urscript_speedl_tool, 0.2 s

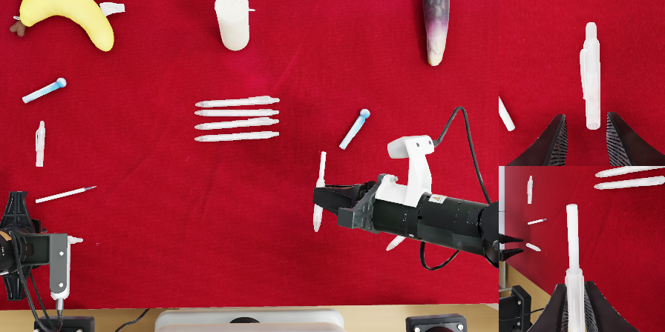R 99 644 -7, -79 58 18, 61 78 13, 10. L -357 805 -85, -1 100 1, 0 1 -100, 25. Camera 853, -1 100 5, 100 1 0

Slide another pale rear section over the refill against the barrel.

speedl(in_tool([0.000, 0.000, 0.000, 0.00, 0.00, 0.00]), a=5) # right
rq_move(255) # right
speedl(in_tool([-0.001, -0.004, -0.002, 0.00, 0.00, 0.00]), a=5) # left
rq_move(190) # left
